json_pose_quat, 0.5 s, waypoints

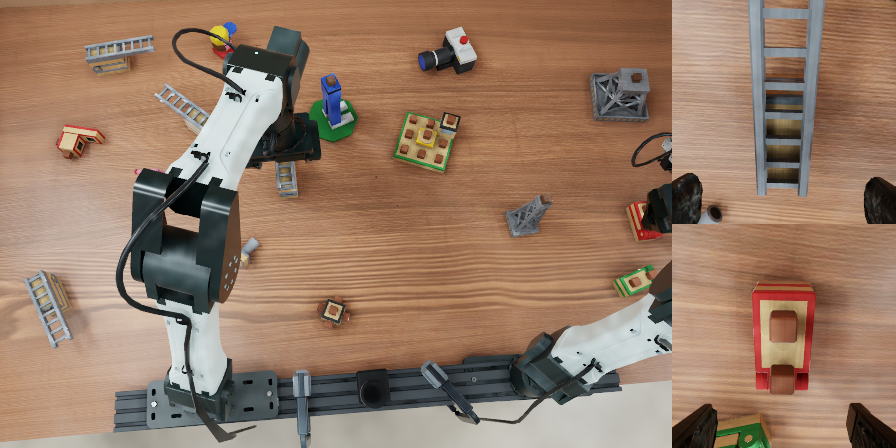R 224 -492 74, 0 0 -100, 5 -100 0, 62. L 367 120 92, -1 0 -100, 5 -100 0, 68. Camera -4 50 883, 31 -1 -95, -7 -100 -1
{"right": {"position": [0.224, -0.492, 0.074], "rotation": [0.000, -1.000, -0.024, 0.002], "gripper": 0.062}, "left": {"position": [0.367, 0.120, 0.092], "rotation": [0.002, -1.000, -0.025, 0.005], "gripper": 0.068}}

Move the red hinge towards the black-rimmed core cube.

{"right": {"position": [0.223, -0.492, 0.026], "gripper": 0.061}}
